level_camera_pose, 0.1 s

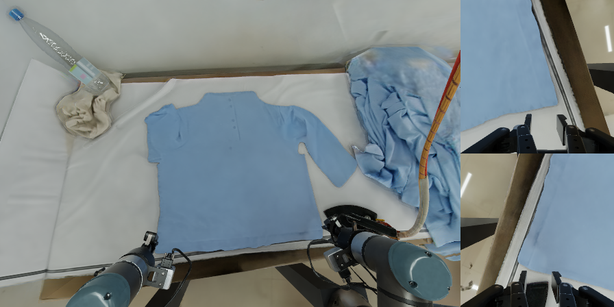R 348 652 -62, 6 99 10, -40 -7 91, 38. L -202 652 -107, -8 99 9, -25 7 -97, 38. Camera 782, 5 96 29, 100 -5 0
R587663235506599510460493591038 L450663223492599509475507403038

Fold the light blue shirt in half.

R585668232504600507468495595039 L452668222494600506484505401039
